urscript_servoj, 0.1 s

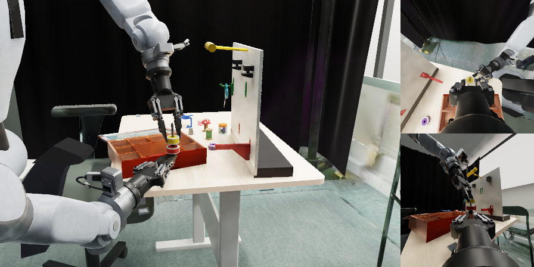R joints -39 68 -55 74 24 44 17, 411 151 64, 63 75 20, 76 -65 0, 16. L joints 121 37 -56 -111 -71 15 18, 413 154 118, 15 -47 -87, -96 -29 0, 35. Camera 350 -734 406, 15 94 -30, 99 -15 0
servoj([-0.6817, 1.1795, -0.9567, 1.2835, 0.4191, 0.7717, 0.3033]) # right
rq_move(209) # right
servoj([2.1158, 0.6467, -0.9856, -1.9391, -1.2330, 0.2584, 0.3121]) # left
rq_move(155) # left

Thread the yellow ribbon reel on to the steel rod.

rq_move(255) # right
rq_move(190) # left
